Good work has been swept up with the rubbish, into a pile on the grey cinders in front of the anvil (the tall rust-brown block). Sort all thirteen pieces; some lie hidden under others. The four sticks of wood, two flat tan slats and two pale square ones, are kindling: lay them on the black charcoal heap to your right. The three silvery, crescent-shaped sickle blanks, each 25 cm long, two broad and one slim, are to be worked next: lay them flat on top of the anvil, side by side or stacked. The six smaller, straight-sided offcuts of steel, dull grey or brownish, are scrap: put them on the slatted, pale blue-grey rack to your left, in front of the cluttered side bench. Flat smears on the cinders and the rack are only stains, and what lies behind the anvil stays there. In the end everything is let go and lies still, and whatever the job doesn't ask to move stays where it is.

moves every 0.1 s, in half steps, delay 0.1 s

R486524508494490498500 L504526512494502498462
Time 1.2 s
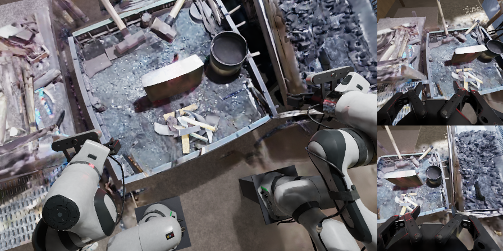C579 R608693319488587548597500525090e630652169 L434692275485586548596502528090e490653133

R472550519488480496500 L511552526488504496462
R449588533480466492500 L517594546478504494462
R429616548474454493500 L524622567470504493478
R415638562470446489500 L528646583466496495492
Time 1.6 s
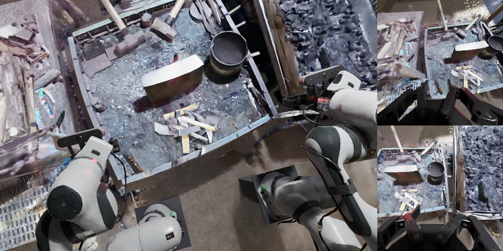C579 R605700320486590542594498535090e632648175 L436700276487589543597502526055e488649137

R409650568468442487500 L532658591462488495500
R410650572468442483500 L540664593460486495500
R412646576470442479500 L546662591458486493500
R416632576474446479500 L556654591460496489500
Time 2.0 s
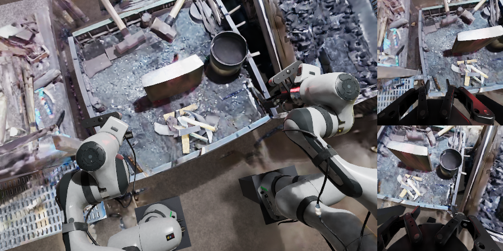C579 R593722326483596524580499560090e633633198 L441723286487596525596505529052e482634157

R420624576476448479500 L566650589460506487500
R428610570480454480500 L576636580470504483500
R435598563484458482500 L582624572478496480500
R445580553488466486500 L575598558494474484500
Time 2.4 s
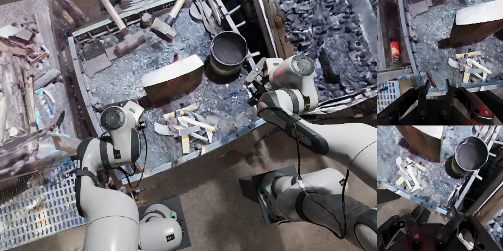C579 R582742334491599508561499579090e624625226 L451746295493600506596505526052e476625186

R453564545490472488500 L567576545506454490500
R461546537494478492500 L563556533512440494500
R465534533496482494500 L563544523516434496500
R471524527498486496500 L564540515516432498500
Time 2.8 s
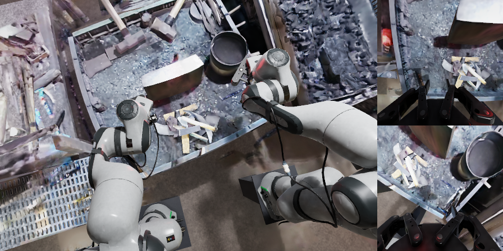C579 R577753339498600501549500587090e615625242 L460759302496600505589501545051e473625202

R474518523498488496500 L562540509514430500500
R478512518500490498500 L562542505510430502500
R482510516500492498500 L560542503508432504500
R486506514 L564544505506432504500
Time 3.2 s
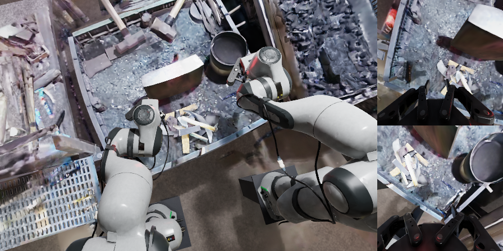C579 R574756341500600500545500589090e611626247 L471765303494599509567497574051e474625205

R488502512 L570544504506432502500
R490500510 L578548504504432500500
R490498510 L586548506504434498500
R490498510 L600556510502434496500
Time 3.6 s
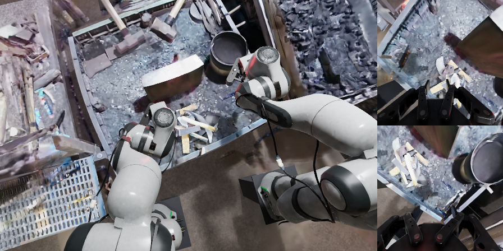C579 R574757341500600499544500590090e611626248 L481771301489599508537497593051e475626211

R492498508 L612562512502434496500
R494500506 L608570514502432496500
R498502504 L600574514502432496500
L578576514502436498500
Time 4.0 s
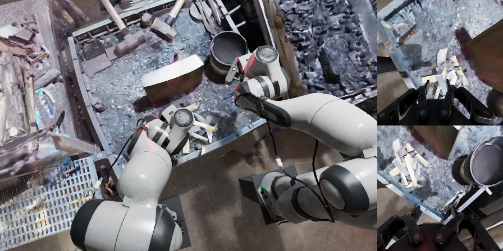C579 R573756342500600500543500590090e610626248 L497779300488599505503495600051e476630221

L558574517502440500500
L534572517502458500500
L520570520504476500500
L506560518504490500500
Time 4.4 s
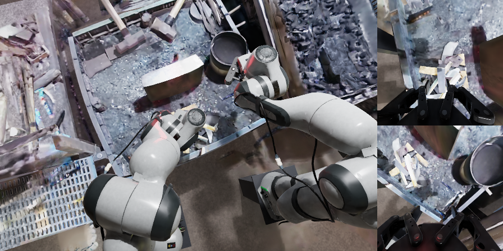C579 R572757342500600500543500590090e610627249 L507790300488599501476496597051e478635233

L500552516504496502500
L498540514e523524532
L498530514e526518521
L500522514
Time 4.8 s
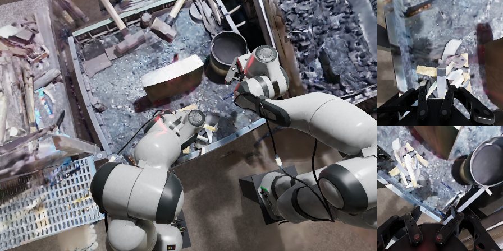C579 R572757342500600500543500590090e610627249 L507798300488599501473496596051e480639239

L502516512
L502510512
L502506510
L500504510
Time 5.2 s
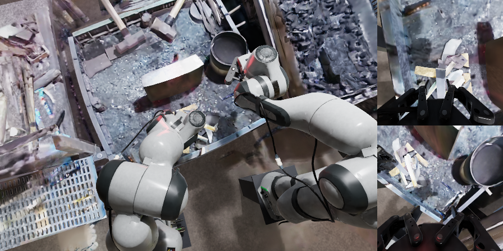C579 R572757342500600500543500590090e610627249 L506800301487599501474495596051e482641241

L502502510
L502502510
L502502510
L502504508
L502504504
hold
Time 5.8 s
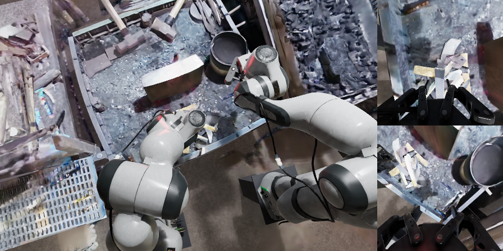C579 R572757342500600500543500590090e610627249 L507800302487599502473494596051e482641241

hold
hold
hold
hold
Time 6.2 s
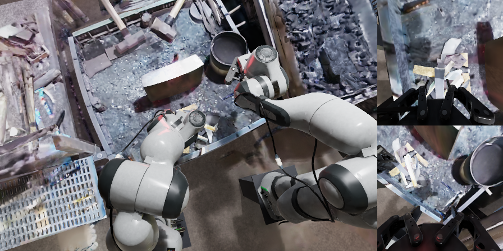C579 R572757342500600500543500590090e610627249 L507800302487599502473494596051e483641241

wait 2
L500502504500500498500
L502506508498502496500
L504510512
L504514512498504494500
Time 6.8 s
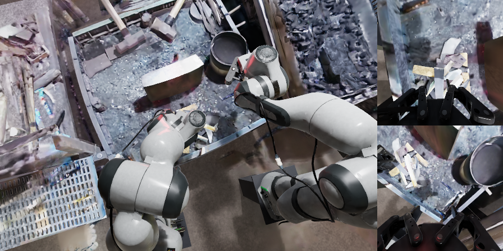C579 R573757342500600500543500590090e610627249 L507800302487599503473494596051e483642242

L504520510498504494500
L502522506498504496500e510514516
L500524502496504496500e514514514
L500524502496504498500
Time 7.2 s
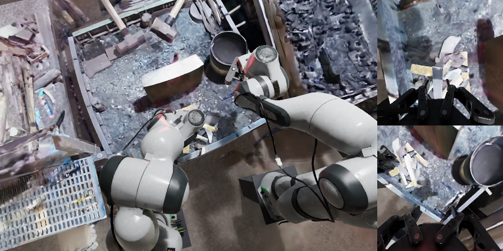C579 R573757342500600500543500590090e610627249 L507803304489599503473494596051e483643244

L502522500
L504520500
L504516500
L502514500
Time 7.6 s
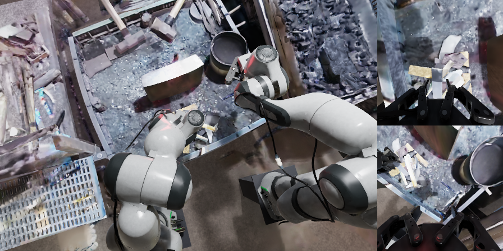C579 R573756343500600500543500590090e610627249 L507806304488599503473494596051e485645245

L502514500
L502514500
L502514498e520508504
L502514498e522508504
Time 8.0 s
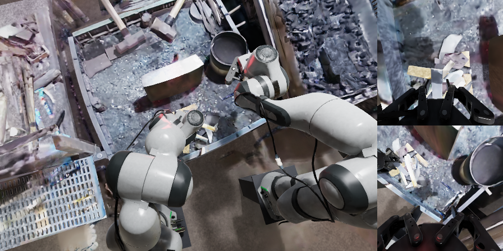C579 R573756342500600500543500590090e610627249 L506808304489599503473494596051e485646247

L504514498
L504512498
L502512498
L500514500
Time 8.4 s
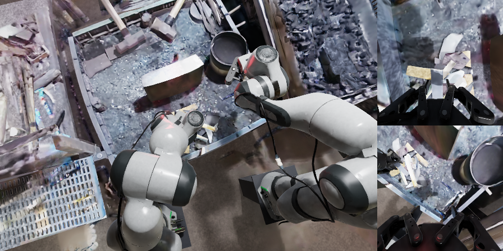C579 R573757342500600500543500590090e610627248 L507809304488599503473494596051e488647247

L500510500
L502508500
L504504500
L504502500
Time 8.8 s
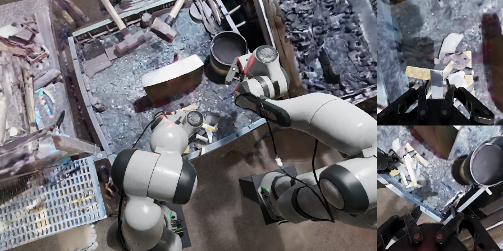C579 R573757342500600500543500590090e610627248 L506811304488599502473495596051e488648248

hold
hold
hold
L500502498500502498460
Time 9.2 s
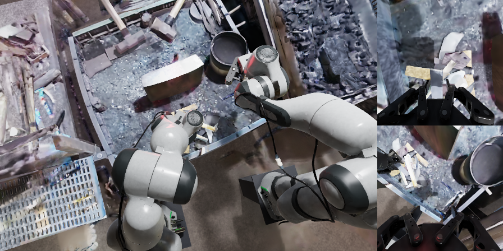C579 R573757342500600500543500590090e610627248 L507811304489599502474495596051e488648248

L500502498500502498460
L500500498500500500460
L500496498500498500464
L498496500500498500465
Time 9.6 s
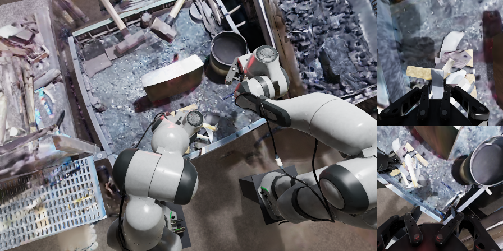C579 R573757342500600500543500590090e610627248 L507811303489599502475496597036e489648248

L498494500500498500465
L498494500
L498494500
L498494500
L498494500
L498462500
L498430500
L500404498498500488490
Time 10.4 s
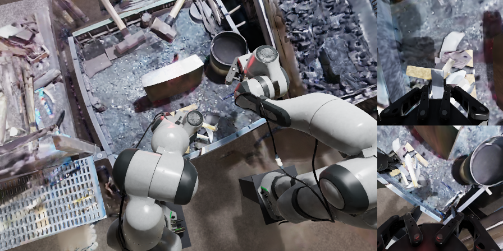C579 R573757342500600500543500590090e610627248 L507810304490599502474496596036e488648247

L500384494495500476490
L492406486496502480490
L480434478498502488490
L481466474
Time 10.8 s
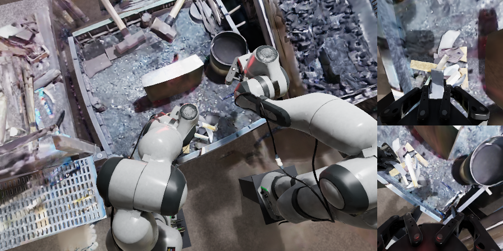C579 R573757342500600500543500590090e610627248 L508798307500600501473499596036e481642242

L497484472
L505490476
L506488482
L500486486
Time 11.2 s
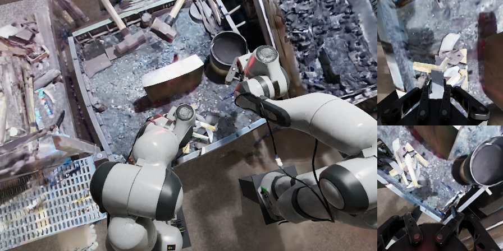C579 R573757342500600500543500590090e610627248 L507797305501600500474500596036e479640240

L494486492
L492488496
L494492498
hold
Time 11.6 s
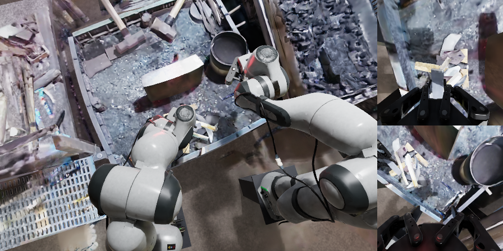C579 R573757342500600500543500590090e610627248 L507795304501600500474500596036e478639238

hold
L502504500
L502504502
L502504502
L502504502
L502504502
L502504502
L502504502
L502504502
L502504502
L502504502
L502504502
L502504502
L502504502
L502504502
L502502504
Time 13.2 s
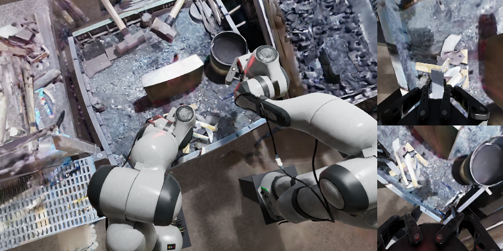C579 R573757342500600500543500590090e610627248 L507795303500600500474500597035e478638238

L502502504
L502500506
L502500506
L500500504
hold
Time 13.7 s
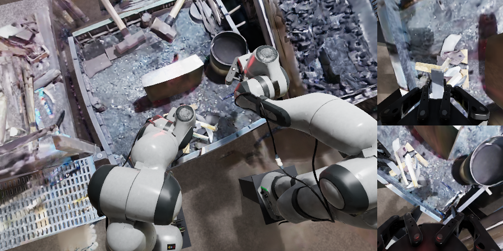C579 R573757342500600500543500590090e610627248 L507795303501600500474500597035e478638238

hold
hold
R490506494500500500460 L480482488
R480514486500498502460 L459466477
R468522479500498502460 L425438460500502500490
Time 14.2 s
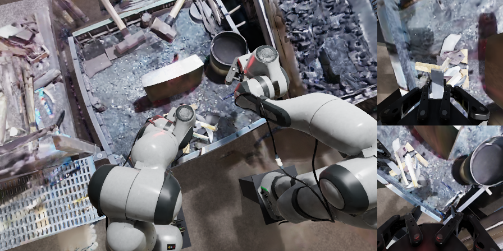C579 R572757342500600500543500590079e610627248 L507795304501600500474500597035e478638237

R459530473502498504474 L395410438500504500490
R447538467502498506491 L370384419502514496490
R439544463500500506500 L358370405504522492490
R431550458500500506500 L354364397504532488490
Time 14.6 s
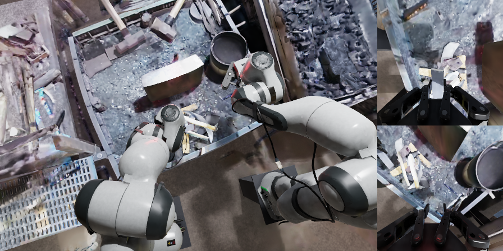C579 R568760338499600501540499592044e609627248 L495787300506600499478502598035e474633227

R425554456500500506500 L356366393504538488490
R421558456500500506500 L360370397504534488490
R421562456500500506500 L366374403504530488490
R423562456500500506500 L370380405504516494490
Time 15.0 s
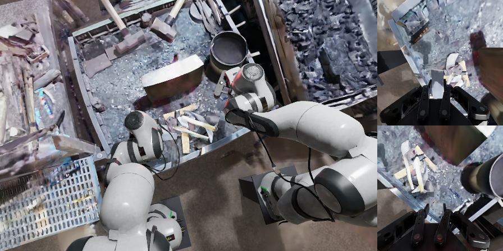C579 R558766332496600502536499593044e606627249 L474769288514599497497503600035e475625202

R423562456500500506500 L374386405502506498490
R425560456500502506500 L370400397502490510490
R425560456500502506500 L363410389502478518490
R429558460 L361424377501466526490
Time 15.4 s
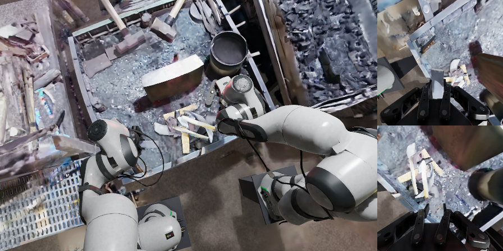C579 R548774325492600503533499594044e601629252 L455753278517598499500501600035e478625182

R431558460500502504500 L361436367501458530490
R435558463500502504500 L363454357499458530490e610556392
R439560465500502506500 L367466353499460526490e610556416
R445560469 L371482347498472520490
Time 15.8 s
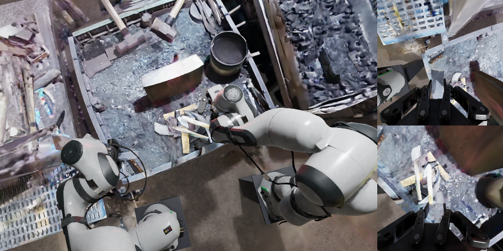C579 R539781320490599504531499595044e596631255 L435744263507600502483500599035e488629168

R449560473500502504500 L373492345498482514490
R455560477 L375502345498492510490
R456558481498502504500 L377508349496496506490
R460556485 L377518353496498504490
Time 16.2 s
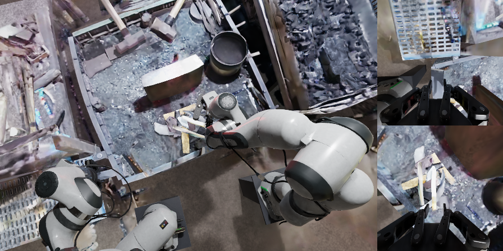C579 R534788316488599505529499596044e591634259 L416743242502600503474498597035e496633164

R462552491 L375524361494498504490
R468550497 L371538371494500502490
R472548501 L369550379492500500490
R474544503 L373560389490500498490
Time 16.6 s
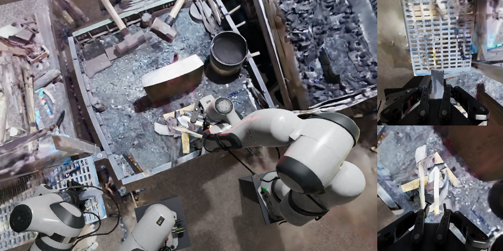C579 R531793314487599504529500596044e587637262 L399746224501600505474495596035e495632167

R476542503 L378566397488500498490
R478538502 L396572410488500498490
R480534502 L410574422488502498490
R480532500 L435572439488502500490
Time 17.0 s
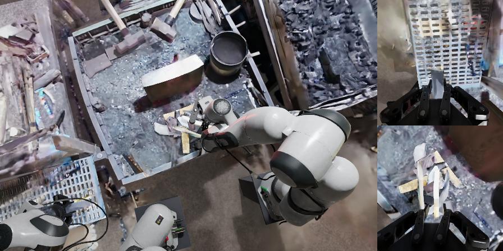C579 R530797314487599504529500596044e584640265 L384755211502600505474496596035e480626175

R482530500 L455568459490500500490
R482528500 L473556477494500500490
R482526500 L484546490
R482524502 L490534494
